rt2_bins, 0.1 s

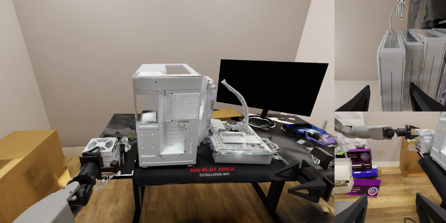R 528 -300 184, 0 99 -11, 100 0 -1, 59. L 733 351 144, 100 6 1, 1 0 -100, 50. Base. Camera 146 59 572, 93 0 -38, -1 -100 0

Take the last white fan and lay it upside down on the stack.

0 128 128 128 128 128 128 84 122 128 129 128 128 128 113 128 128 128
